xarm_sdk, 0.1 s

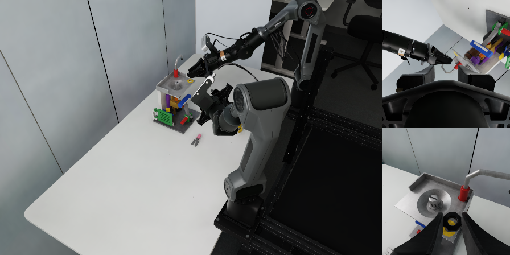R 403 -108 211, 76 42 -49, 48 -88 0, 25. L 248 31 238, 60 -75 -27, 37 56 -74, 37. Camera -106 758 851, 37 -63 -69, -86 -51 0
right.set_servo_cartesian([403.1, -107.6, 211.0, -179.7, -60.5, 28.5])
right.set_gripper_position(211)
left.set_servo_cartesian([247.8, 31.0, 238.2, -110.1, 38.2, -154.3])
left.set_gripper_position(312)

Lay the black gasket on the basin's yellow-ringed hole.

right.set_servo_cartesian([401.9, -102.8, 201.8, -180.2, -62.0, 30.3])
right.set_gripper_position(0)
left.set_gripper_position(314)
